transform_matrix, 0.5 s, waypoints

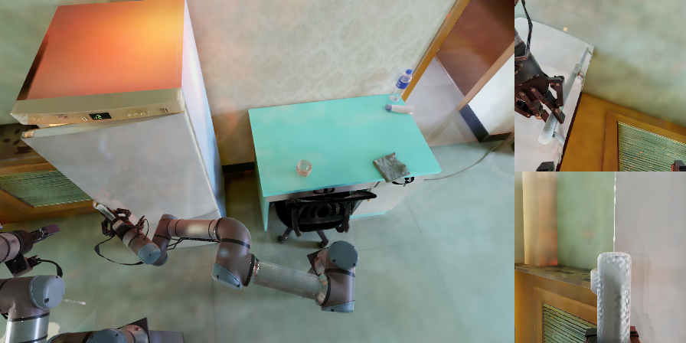R 519 412 184, 85 52 -10, 52 -85 0, 24. L 366 519 431, 47 1 -88, -13 99 -6, 87. Camera -138 -43 1331, 47 -17 -86, -35 -94 0
right matrix: 0.084 0.520 0.850 0.519 0.053 -0.854 0.517 0.412 0.995 0.002 -0.100 0.184; gripper: 0.024
left matrix: -0.873 -0.127 0.472 0.366 -0.142 0.990 0.005 0.519 -0.468 -0.062 -0.882 0.431; gripper: 0.087

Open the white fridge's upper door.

right matrix: 0.090 0.563 0.822 0.477 0.061 -0.826 0.560 0.413 0.994 -0.001 -0.109 0.187; gripper: 0.000
left matrix: -0.853 -0.223 0.472 0.366 -0.241 0.970 0.024 0.534 -0.463 -0.093 -0.881 0.428
